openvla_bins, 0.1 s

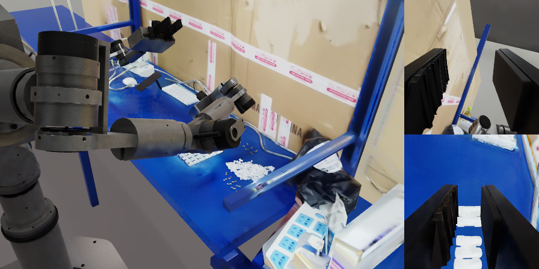R 1 -81 1250, -25 18 95, 77 -56 31, 19. L -96 -366 1172, 68 -29 -68, -69 7 -72, 37. Camera 647, 0 -84 -55

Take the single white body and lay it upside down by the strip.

128 127 128 128 128 128 51 128 128 128 128 128 128 134
